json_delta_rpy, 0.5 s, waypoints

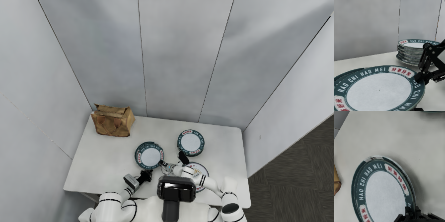R 337 83 65, 38 49 -79, -46 -64 -62, 9. L 296 138 36, 76 -55 -34, -59 -81 0, 0. Camera -94 24 1387, 54 3 -84, 8 -100 2

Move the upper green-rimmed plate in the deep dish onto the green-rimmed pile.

{"right": {"position": {"x": -7.3, "y": -11.1, "z": 3.0}, "rotation": {"roll": 0.4, "pitch": -0.1, "yaw": -0.1}, "grip": 0.37}, "left": {"position": {"x": -0.2, "y": -0.1, "z": -0.2}, "rotation": {"roll": 0.0, "pitch": 0.0, "yaw": 0.1}}}
